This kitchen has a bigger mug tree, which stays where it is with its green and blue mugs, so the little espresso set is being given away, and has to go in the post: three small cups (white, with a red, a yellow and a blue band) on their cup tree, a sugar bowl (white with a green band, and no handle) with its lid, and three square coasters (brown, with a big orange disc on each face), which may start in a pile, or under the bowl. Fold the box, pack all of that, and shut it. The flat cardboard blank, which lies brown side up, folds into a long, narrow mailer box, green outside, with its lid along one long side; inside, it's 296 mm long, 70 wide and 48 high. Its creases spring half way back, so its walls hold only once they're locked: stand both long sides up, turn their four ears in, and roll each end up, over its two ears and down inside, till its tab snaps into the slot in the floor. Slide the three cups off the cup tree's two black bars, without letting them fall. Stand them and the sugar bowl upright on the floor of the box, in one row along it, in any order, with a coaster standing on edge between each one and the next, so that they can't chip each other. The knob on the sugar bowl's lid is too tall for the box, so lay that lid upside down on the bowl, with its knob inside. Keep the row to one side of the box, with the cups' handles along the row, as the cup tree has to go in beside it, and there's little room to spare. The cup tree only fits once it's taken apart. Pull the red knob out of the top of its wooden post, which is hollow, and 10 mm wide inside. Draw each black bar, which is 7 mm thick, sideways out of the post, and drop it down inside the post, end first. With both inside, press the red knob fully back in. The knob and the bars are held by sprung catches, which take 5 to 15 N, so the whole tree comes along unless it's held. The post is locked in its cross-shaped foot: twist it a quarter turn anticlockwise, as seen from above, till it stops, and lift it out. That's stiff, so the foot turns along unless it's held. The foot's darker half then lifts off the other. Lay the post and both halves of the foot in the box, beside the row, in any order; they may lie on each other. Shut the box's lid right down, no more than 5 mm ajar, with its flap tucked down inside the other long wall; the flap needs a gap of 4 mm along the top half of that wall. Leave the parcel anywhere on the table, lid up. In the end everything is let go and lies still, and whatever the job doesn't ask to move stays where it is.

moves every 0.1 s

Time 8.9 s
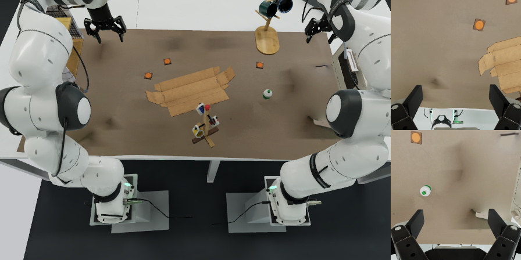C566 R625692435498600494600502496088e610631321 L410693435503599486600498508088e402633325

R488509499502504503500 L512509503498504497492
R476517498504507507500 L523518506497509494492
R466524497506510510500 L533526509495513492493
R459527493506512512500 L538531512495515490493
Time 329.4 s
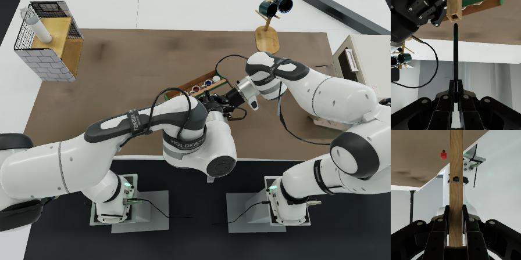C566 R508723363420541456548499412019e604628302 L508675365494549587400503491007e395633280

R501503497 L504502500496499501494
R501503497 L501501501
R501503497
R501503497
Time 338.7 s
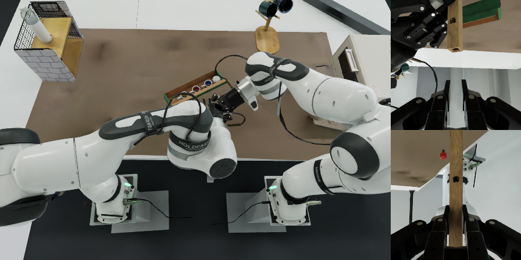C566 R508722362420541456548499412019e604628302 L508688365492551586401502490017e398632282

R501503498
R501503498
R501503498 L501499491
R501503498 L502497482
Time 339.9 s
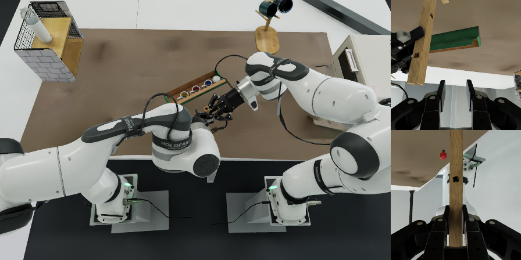C566 R508723362420541456548499412019e604628302 L494701359488564576402505480032e388635277

R501503498 L465537487484494495500
R501503498 L467539487484495495500
R501503498 L471539487484495496500
R501503498 L474542487484495496508
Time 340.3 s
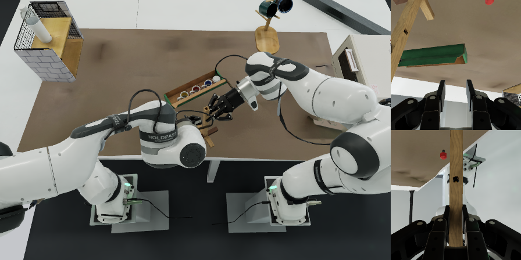C566 R508723362420541456548499412019e604628302 L483713358485574566405507471032e381637276

R501503498 L477544486484495496508
R501503498 L479544487484495496507
R501503498 L481545487484495496500
R501503498 L483546487484494496500
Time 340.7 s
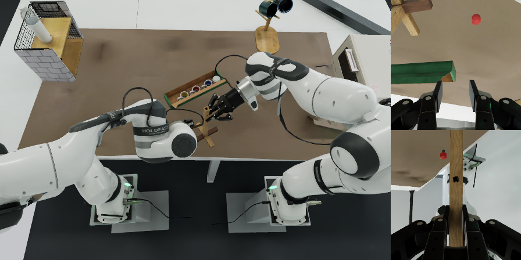C566 R508723362420541456548499412019e604628302 L476724357484581556407506465039e379637276

R501503498 L485546486484494496500
R501503498 L487548486484494496506
R501503498 L488549486484493497506
R501503498 L490548486484493497505
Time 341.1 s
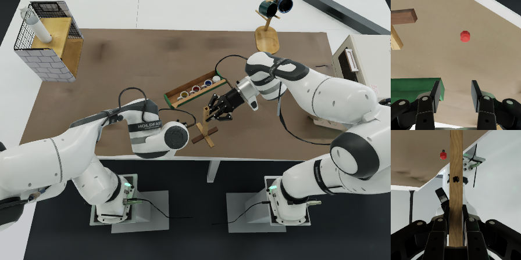C566 R508723362420541456548499412019e604628302 L470738356484588544410505458045e379637278

R501503498 L495536487487495499500
R501503498 L499532488488496499500
R501503498 L502529489490496499500
R501503498 L503528490491497499500
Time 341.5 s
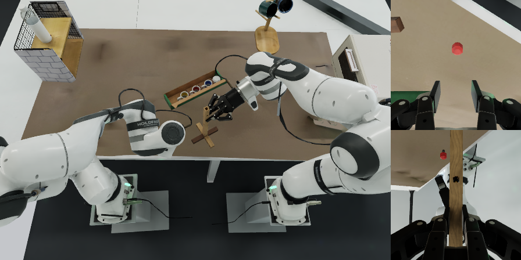C566 R508723362420541456548499412019e604628302 L467746355484591538411503455045e380636280

R501503498 L502526491491497500500
R501503498 L503520491492497500500
R501503498 L504518492493497500500
R501503498 L505516493495498500500
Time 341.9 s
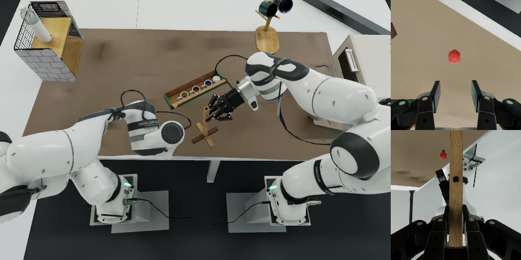C566 R508723362420541456548499412019e604628302 L466752354484593534412502453045e383634283

R501503498 L505516494495498500500
R501503498 L505516494495498501500
R501503498 L505516495496498501500
R501503498 L505516495496498501500
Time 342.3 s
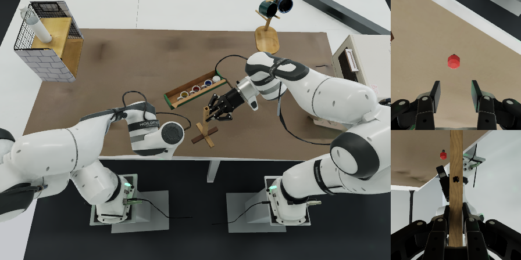C566 R508723362420541456548499412019e604628302 L466754354484593533412502453045e384634284

R501503498 L505513495496499501500
R501503498 L505510496497499501500
R501503498 L505507496497499501500
R501503498 L505506497
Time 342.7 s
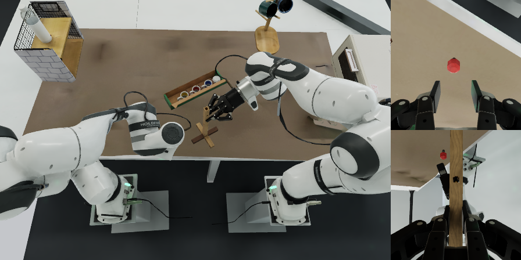C566 R508723362420541456548499412019e604628302 L466756354485593532412502453045e386633285

R501503498 L504505497
R501503498 L504505497
R501503498 L504505497
R501503498 L505503497
R501503498 L505501498
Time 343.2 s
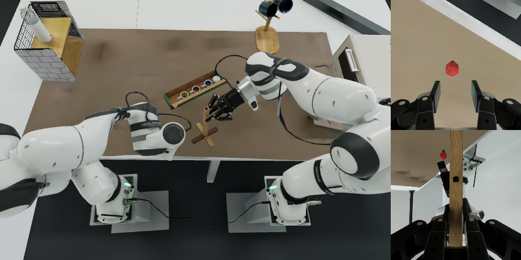C566 R508723362420541456548499412019e604628302 L466758353483594531412500452045e387633286

R501503498 L505499499
R501503498 L503498499
R501503498 L501498499
R501503498 L499498499
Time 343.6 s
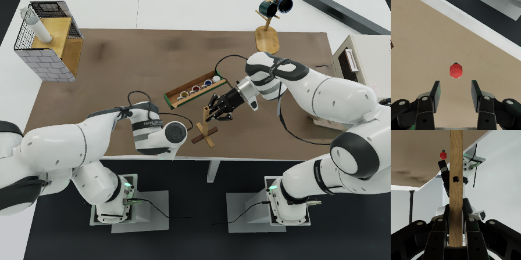C566 R508723362420541456548499412019e604628302 L468758353484594530412500452045e389632287

R501503498 L498499499
R501503498 L498499499
R501503498 L498499499
R501503498 L498499499
R501503498 L498499499
R501503498 L498499499
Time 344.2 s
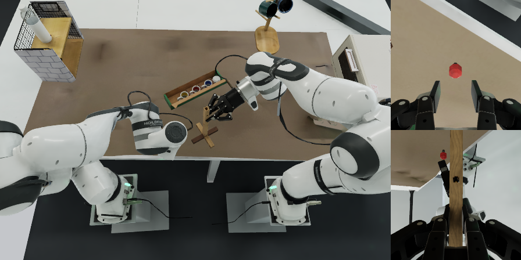C566 R508723362420541456548499412019e604628302 L468758353483594530413500452045e389632287

R501503498
R501503498
R501503498
R501503498
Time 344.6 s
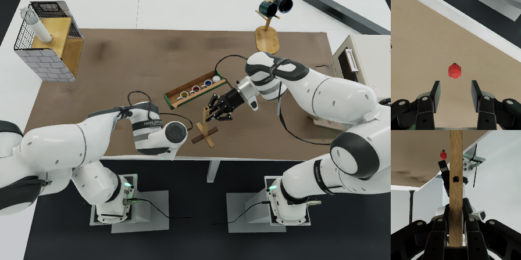C566 R508723362420541456548499412019e604628302 L468758353483594530412499452045e389632287

R501503498
R501503498
R501503498 L499504501
R501503498 L500511501501499500500
R501503498 L500516501
R501503498 L500521501
R501503498 L500523501
R501503498 L501522502
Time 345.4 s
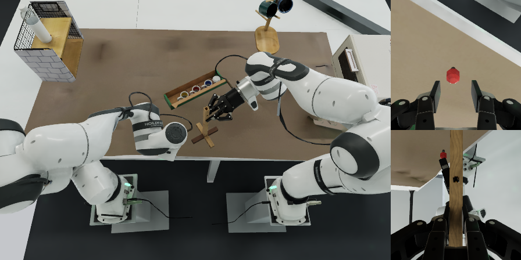C566 R508723362420541456548499412019e604628302 L467760352483594529413499451045e390632288

R501503498 L501520504
R501503498 L501518505
R501503498 L501515505
R501503498 L501513505
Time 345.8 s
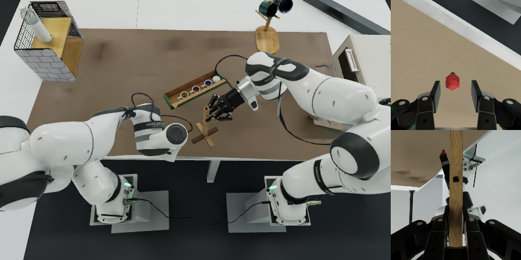C566 R508723362420541456548499412019e604628302 L467763352482594528413499450045e392631290

R501503498 L501511505
R501503498 L501510505
R501503498 L501510505
R501503498 L501510505
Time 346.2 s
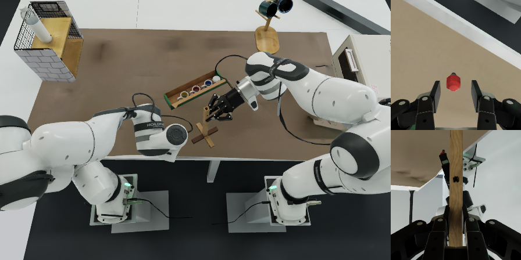C566 R508723362420541456548499412019e604628302 L468764352483594529413499451045e393631290

R501503498 L500509504502500500460
R501503498 L500507502501500500460
R501503498 L500503501500500500460
R501503498 L500500501500500500475
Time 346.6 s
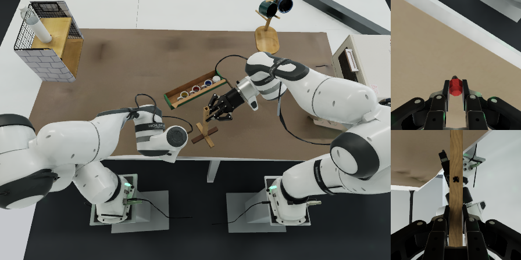C566 R508723362420541456548499412019e604628302 L468766353483594530413500451020e395631291

R501503498 L500499500500500500481
R501503498 L500499500500500500481
R501503498 L500499500500500500481
R501503498
R501503498
R501503498
R501503498
R501503498
R501503498
R501503498
R501503498
R501503498 L500494500
R501503498 L500489500
R501503498 L500473500
R501503498 L501458500
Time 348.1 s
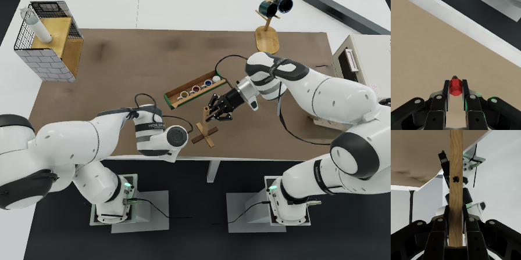C566 R508723362420541456548499412019e604628302 L468764354482593531413500450020e394631290

R501503498 L506438501
R501503498 L512424500
R501503498 L516417499498501498490
R501503498 L518415498497502498490
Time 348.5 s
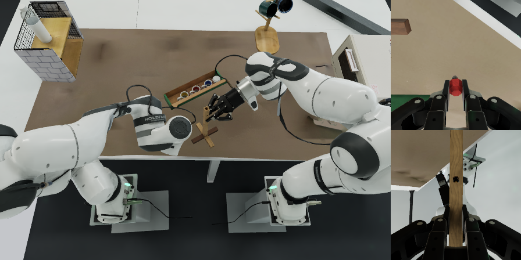C566 R508723362420541456548499412019e604628302 L471744356482593533414502449019e386633285

R501503498 L518417497496502499490
R501503498 L518419497495502499490
R501503498 L520422497494502499490
R501503498 L523424496493502499490
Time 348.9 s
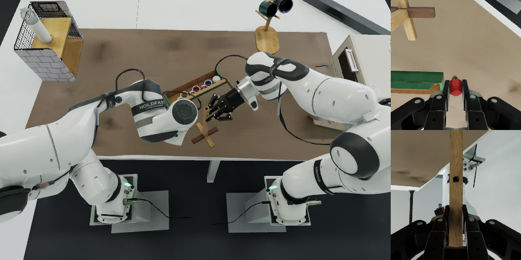C566 R508723362420541456548499412019e604628302 L476720358483592535414503448019e382634283

R501503498 L531431498493503500490
R501503498 L539439500493503500490
R501503498 L546457503493503501490
R501503498 L551471505492503502490
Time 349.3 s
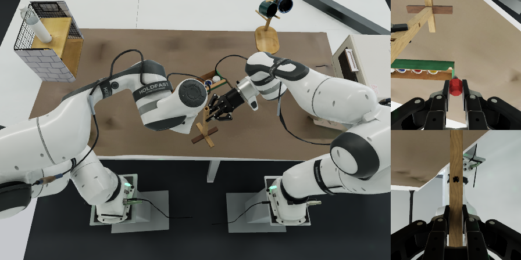C566 R508723362420541456548499412019e604628302 L485701360485593535414506449019e386633286

R501503498 L552481506492503503490
R501503498 L540489503493502503490
R501503498 L545482506494502503490
R501503498 L550472509495501502490
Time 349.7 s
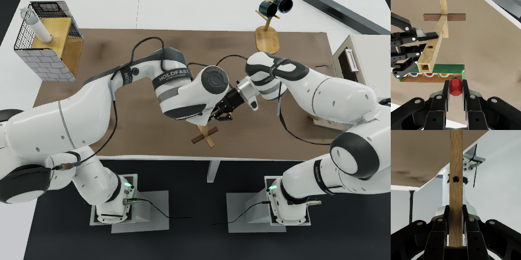C566 R508723362420541456548499412019e604628302 L496698363485594532414503450019e396630294

R501503498 L543475507497501502490
R501503498 L532484505497501502490
R501503498 L519496501498500502490
R501503498 L508503498
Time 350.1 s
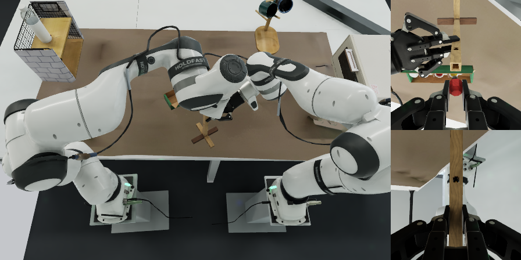C566 R508723362420541456548499412019e604628302 L507694366485594530413502450019e405630300

R501503498 L502505496
R501503498 L501505496
R501503498 L500505496
R501503498 L500504496
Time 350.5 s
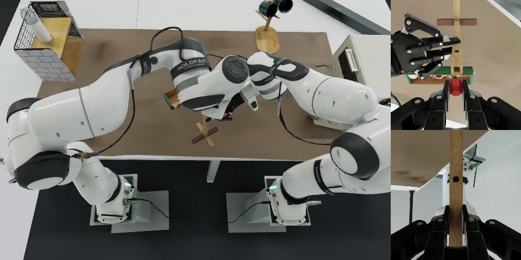C566 R508723362420541456548499412019e604628302 L508695365485594529414502450019e406630301

R501503498 L500503496
R501503498 L500502496
R501503498 L500502496
R501503498 L500502496
R501503498 L499502497
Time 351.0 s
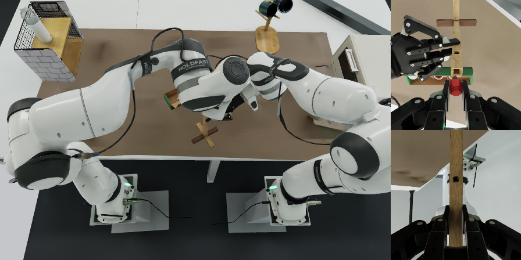C566 R508723362420541456548499412019e604628302 L508695365484594529413501450019e407630301

R501503498 L499501498
R501503498
R501503498
R501503498
R501503498 L499502499498502500490
R501503498 L500504498497503499490
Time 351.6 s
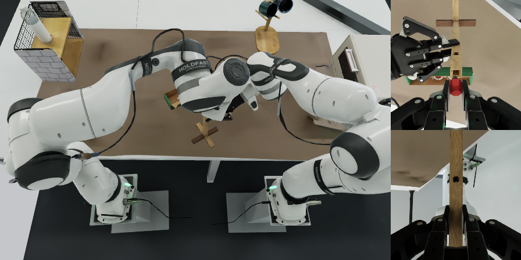C566 R508723362420541456548499412019e604628302 L508696365484594529413501450019e407630301

R501503498 L500504498497503499490
R501503498 L500503498497503499490
R501503498 L501501499497503498490
R501503498 L501500499497503498490
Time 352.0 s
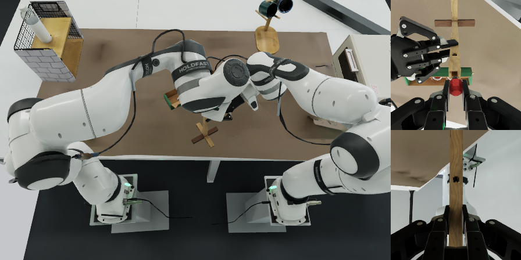C566 R508723362420541456548499412019e604628302 L507697365483594529413500450019e407630301

R501503498 L502502499497503498490
R501503498 L502503498497503498490
R501503498 L502505498497502498490
R501503498 L501506497497502498490
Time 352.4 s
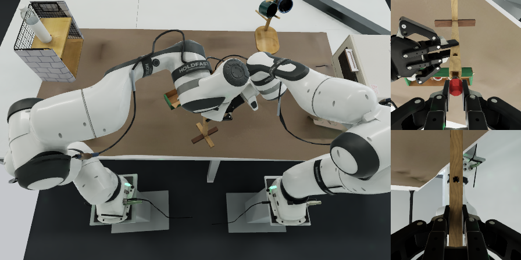C566 R508723362420541456548499412019e604628302 L508697365484594529413500451019e407630301

R501503498 L501506497497502498490
R501503498 L501506497497502498490
R501503498 L501506497497502498490
R501503498 L501507497497502498490
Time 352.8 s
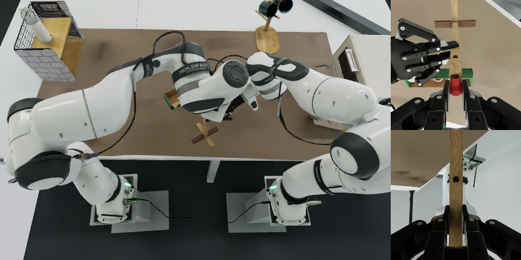C566 R508723362420541456548500412019e604628302 L508699365484594529413500451019e407630301

R501503498 L501509498498502498490
R501503498 L500510498498502498490
R501502498 L500512498498502498490
R501502498 L500514498498501498490
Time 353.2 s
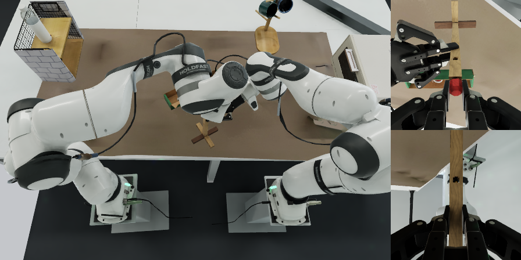C566 R508723362420541456548500412019e604628302 L508700365484594529413500451019e407630301

R501502498 L500512498498501498490
R501502498 L500509498
R501502498 L500508498
R501502498 L500508498
R501502498 L500508498
R501502498 L500508498
R501502498 L500508498
R501502498 L500508498
R501502498 L500511498
R501502498 L500514498
R501502498 L500517499
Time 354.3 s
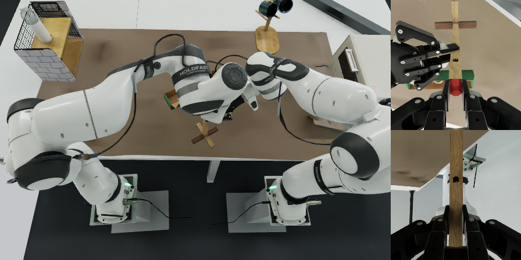C566 R508723362420541456548500412019e604628302 L508701365485594529412501452019e407630301

R501502498 L499520499
R501502498 L499524499
R501502497 L499527499
R501502497 L499527499497501500490
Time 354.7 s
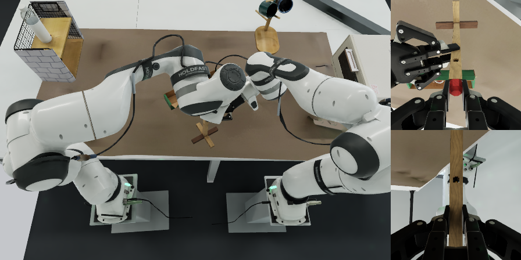C566 R508723363420541456548500412019e604628302 L508701365486594530412502452019e406630300

R501502497 L499527499497501500490
R501502497 L499523499497501500490
R501502497 L499518499497501500490
R501502497 L499514499497501500490
R501502497 L499510499497501500490
R501502497 L499506499497501500490
R501502497 L499502499497501500490
R501502497 L499502499497501500517
R501502497 L499502499497501500517
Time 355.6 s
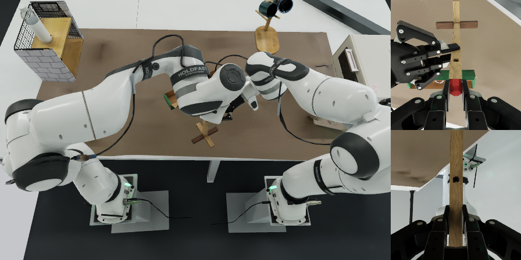C566 R508723363420541456548500412019e604628302 L508701365486594530412502452024e406630300

R501502497 L499502499497501500517
R501502497 L500502499497501500508
R501502497 L500502498497501500500
R501502497 L501501498
